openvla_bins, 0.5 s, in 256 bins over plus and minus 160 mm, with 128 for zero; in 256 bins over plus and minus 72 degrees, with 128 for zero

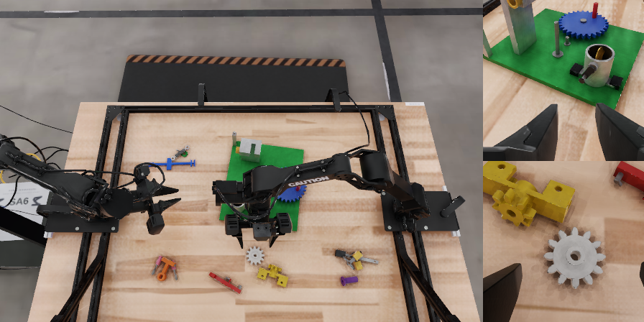R 41 230 976, -4 87 49, -99 1 -10, 74. L -179 94 945, 84 -9 54, 34 85 -40, 21. Camera 1042, -1 -42 -91

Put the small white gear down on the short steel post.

126 148 148 122 136 125 214 128 128 128 128 128 128 70
